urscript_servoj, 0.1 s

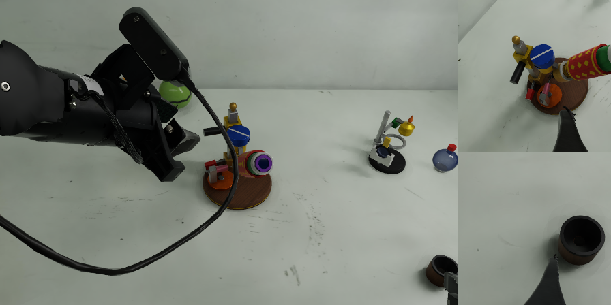R joints -2 74 -9 -6 -19 5, 272 -301 68, 76 1 -65, -1 -100 -2, 56. L joints -26 82 -66 -21 28 49, 367 80 250, 61 -49 -62, -76 -57 -30, 42. Camera 18 28 527, 74 -2 -67, -1 -100 1
servoj([-0.0386, 1.2916, -0.1617, -0.0998, -0.3388, 0.0863]) # right
rq_move(112) # right
servoj([-0.4454, 1.4227, -1.1569, -0.3606, 0.4963, 0.8572]) # left
rq_move(148) # left

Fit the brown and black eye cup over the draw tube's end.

servoj([-0.0235, 1.4286, -0.1840, -0.0519, -0.4513, 0.0395]) # right
rq_move(110) # right
